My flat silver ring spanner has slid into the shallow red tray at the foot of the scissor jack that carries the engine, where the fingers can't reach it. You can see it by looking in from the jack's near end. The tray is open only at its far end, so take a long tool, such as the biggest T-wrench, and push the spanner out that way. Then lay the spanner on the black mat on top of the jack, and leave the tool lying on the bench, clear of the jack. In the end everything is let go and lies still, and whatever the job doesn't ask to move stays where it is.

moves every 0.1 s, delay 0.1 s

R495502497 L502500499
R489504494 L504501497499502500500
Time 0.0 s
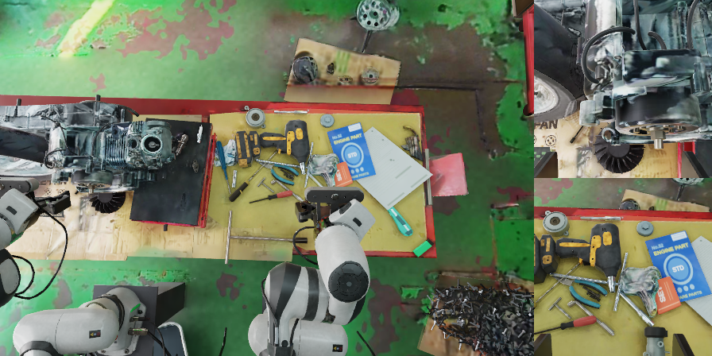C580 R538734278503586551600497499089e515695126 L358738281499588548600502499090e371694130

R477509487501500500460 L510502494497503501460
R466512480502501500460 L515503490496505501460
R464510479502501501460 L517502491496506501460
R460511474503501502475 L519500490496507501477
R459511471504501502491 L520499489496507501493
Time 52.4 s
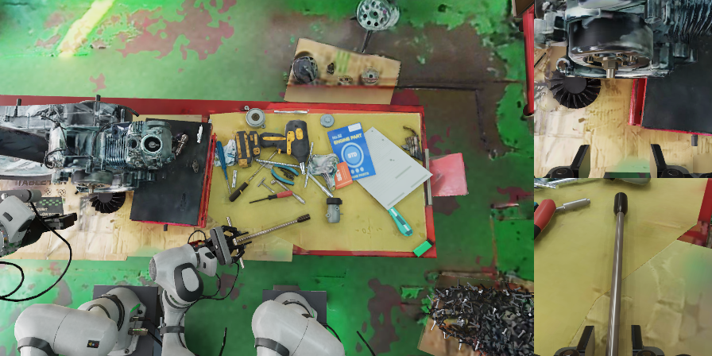C580 R484829253576559527533500406031e464740129 L370737265516595526599483503048e353698130

R500461502500499501500
R500451506497496504500
R500448509494493507500
R501454515489489511500
R501463520487486513500
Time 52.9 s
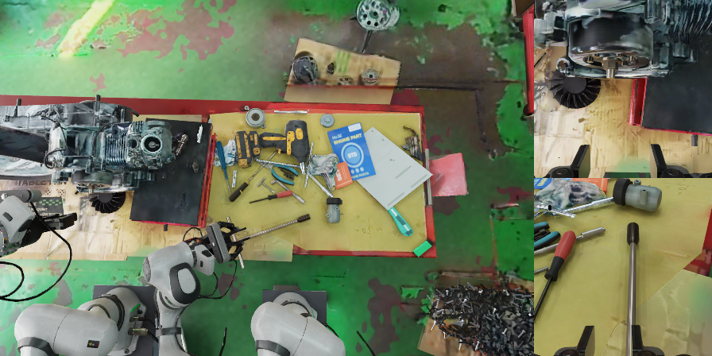C580 R483815257575560530536502407031e467737127 L370737265516595526599483503048e353698130

R501470526485483515500
R501475529485482517500
R499477530484482518500
R496478531483482519500
R494479533483482520500
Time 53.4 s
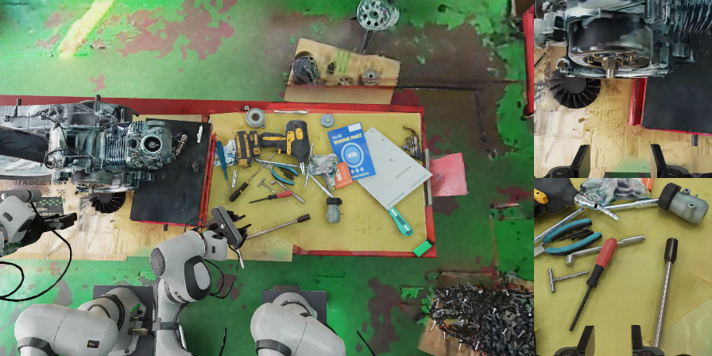C580 R484798267556576533555496417031e470721131 L370737265516595526599483503048e353698130

R492479534484482520500
R491479536485482520500
R490478536485482520500
R487479541486482520500
R485479547487483519500
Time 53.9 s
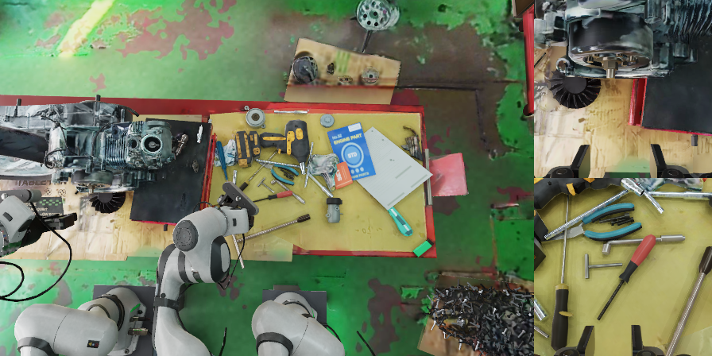C580 R484789278532591527573495432031e471701144 L370737265516595526599483503048e353698130

R486485540491488515500
R486490544491490513500
R486492548492491512500
R486493551492491511500
R485494556492491511500
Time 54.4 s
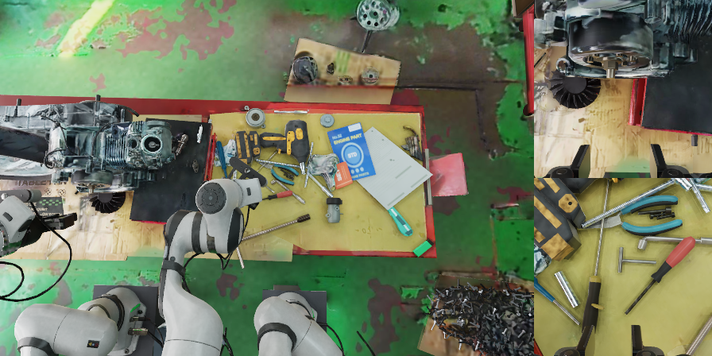C580 R483786288514597518581499441031e475686162 L370737265516595526599483503048e353698130

R484495559492491512500
R483496561492491513500
R484494551494493512500
R484493552494493512500
R484491551494493512500
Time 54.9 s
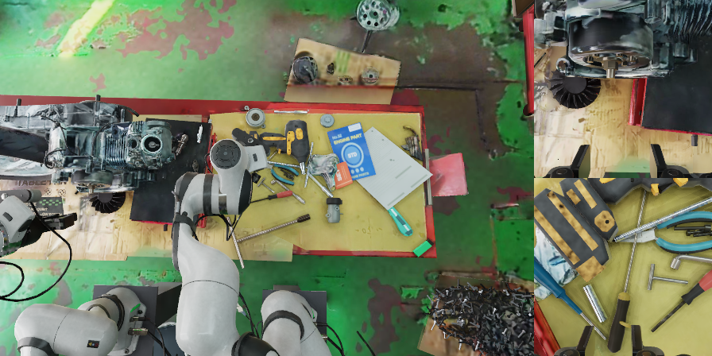C580 R481787305504600509585501448031e483676188 L370737265516595526599483503048e353698130

R486490542495494510500
R487487545495494511500
R490486536497495508500
R490488542496494508500
R488490548495493509500
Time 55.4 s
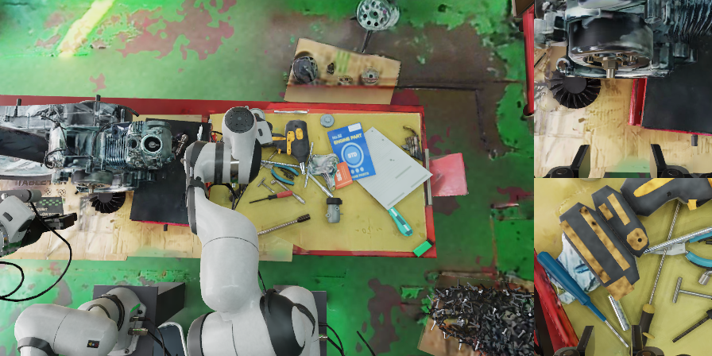C580 R479787318493600499588506453031e491675208 L370737265516595526598483503048e353698130

R487493556494493510500
R492497550497495506500
R492504554497495505500
R487508555496494505500
R482508561495493507500
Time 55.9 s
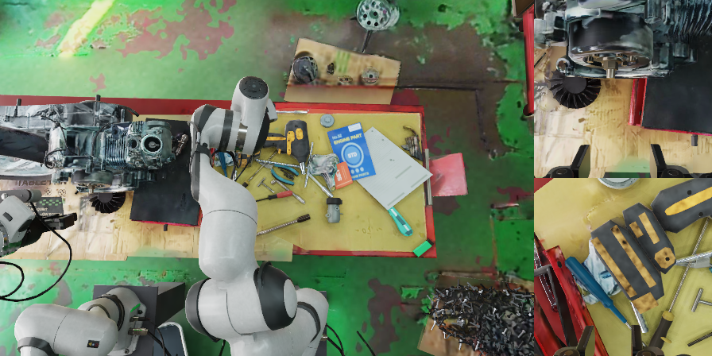C580 R477784330482598491589512457031e488682222 L370737265516595526598483503048e353698130

R486506554497494506500
R484509555497495505500
R479512554498495506500
R473512555498495507500
R470516554499496506500
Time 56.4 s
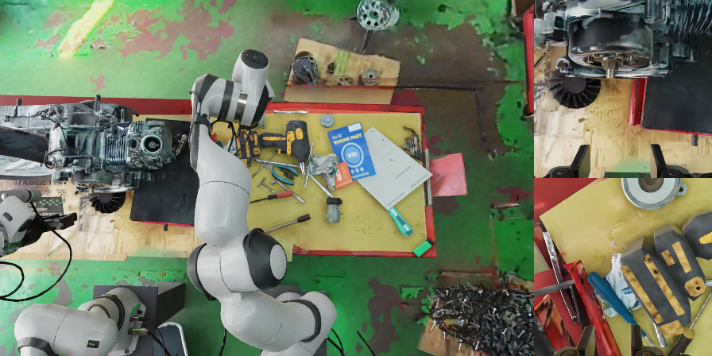C580 R472788344477596483590514460031e485696239 L370737265516595526598483503048e353698130

R468521552499497505500
R468522547499499505500
R466526541500499504500
R465529536500500504500
R472521529501500504500
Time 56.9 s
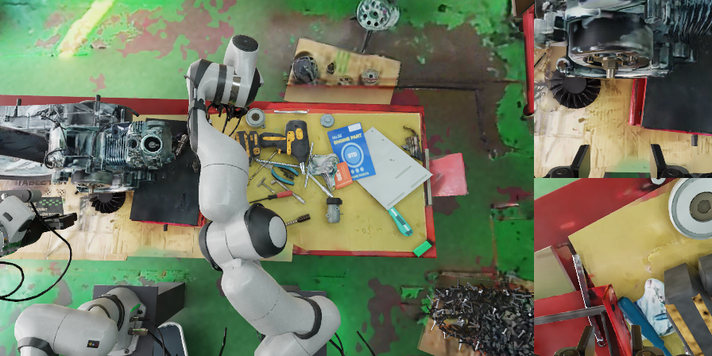C580 R464795355475595479591515461031e486711252 L370737265516595526598483503048e353698130

R473521522501500504500
R476519517501500505500
R477517514502500505500
R482510514502501505500
R484508516503501505500
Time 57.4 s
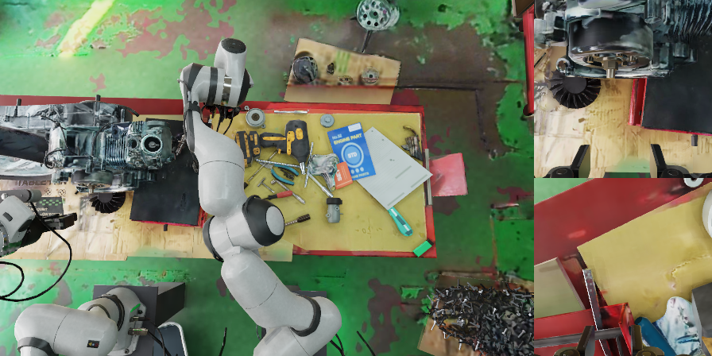C580 R456808358476594477592514462031e486722257 L370737265516595526598483503048e353698130

R484506516503501505500
R484506517503501505500
R484506516503502505500
R485505517504502506500e502516506
R486504517504502506500
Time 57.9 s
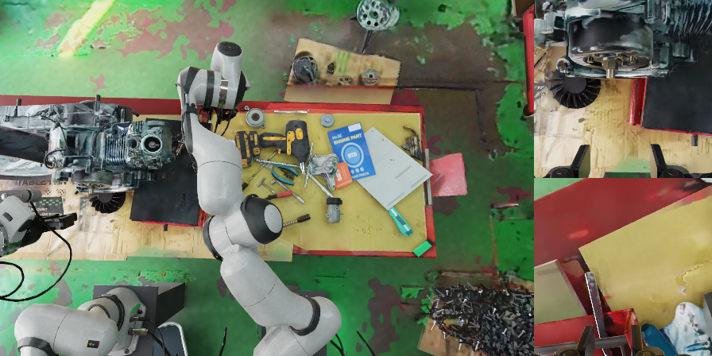C580 R453812358476594476592514462031e485725258 L370737265516595526598483503048e353698130

R488503516504501505500
R489504516504500503500
R489503516504500503500
R490500516504500503500
R492498516504501504500
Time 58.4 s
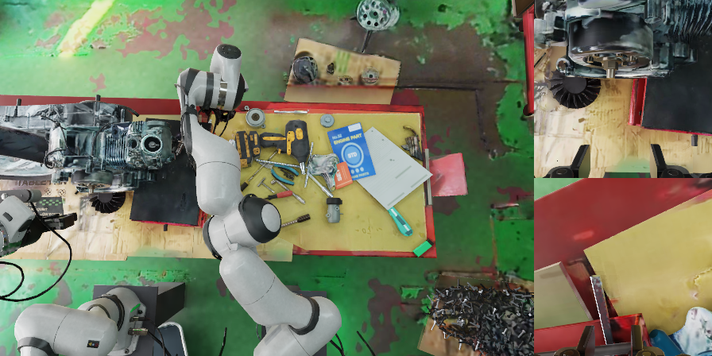C580 R451815358475594476591515462031e484728258 L370737265516595526598483503048e353698130

R493497516504501504500
R493496516504501504500
R493496515504501504500
R495497513503501503500
R498498509
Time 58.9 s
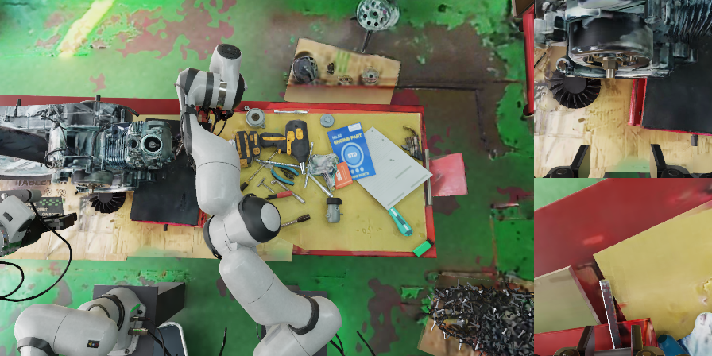C580 R449814360473594478591517461031e484729258 L370737265516595526598483503048e353698130

R499500506
R500500503
hold
hold
R500499498
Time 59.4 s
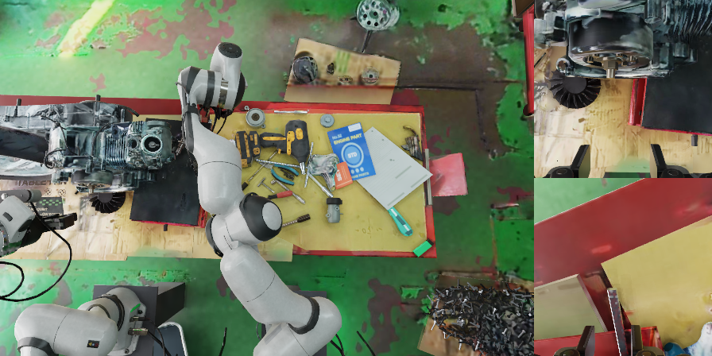C580 R449814362472594480590519461031e485730259 L370737265516595526598483503048e353698130

R500498498
R500499498
R500499498
R500499498
R500499498
R500499498
R499501498499500500495
R498504497499500500495
R496510495499500500495
R494517494
R491526492500499500500
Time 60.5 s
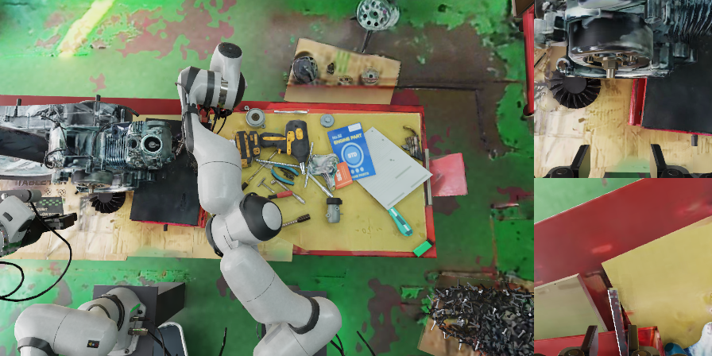C580 R449815362472594480590519462026e485730259 L370737265516595526598483503048e353698130

R490531492
R491528493
R492525494
R494521495
R495518497
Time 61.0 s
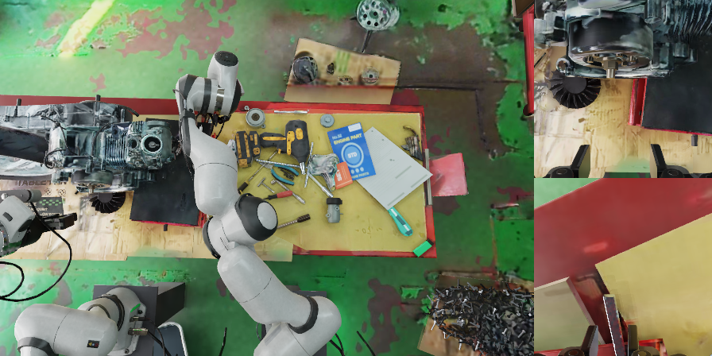C580 R446824359472594479590518461026e483733258 L370737265516595526598483503048e353698130

R497513498
R497512498
R497511498
R496512498
R496511498
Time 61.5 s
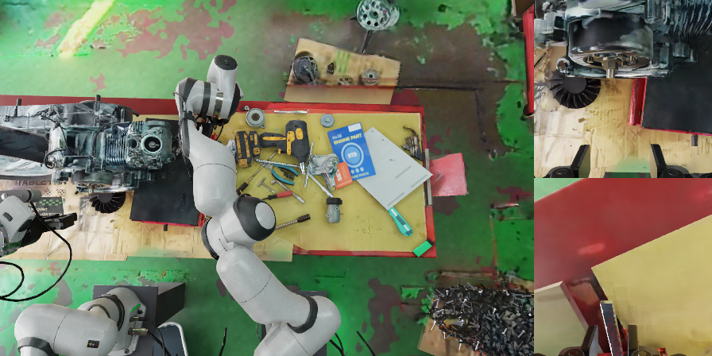C580 R445827358472594479590518461026e482734258 L370737265516595526598483503048e353698130

R496511498
R497511498
R497510499
R498509499
R498508499
